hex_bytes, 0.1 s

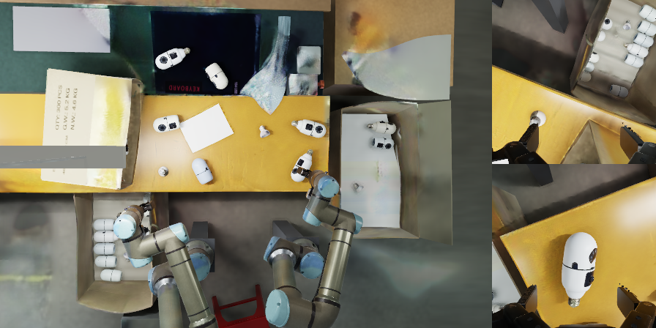R 442 1923 -125, 0 99 11, -93 -4 37, 87. L -293 1848 -253, 0 100 10, -93 3 -35, 88. Camera 2660, 8 100 -4, 100 -8 0

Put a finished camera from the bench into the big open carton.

80B8298DC82685285D00583B92B8DE7EB822708000
